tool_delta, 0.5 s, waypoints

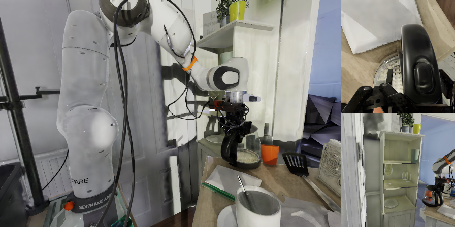R 273 248 593, -2 100 1, -49 -2 87, 62. Camera 391, -1 19 98, 100 6 0

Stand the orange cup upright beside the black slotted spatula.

R504502395500500499523
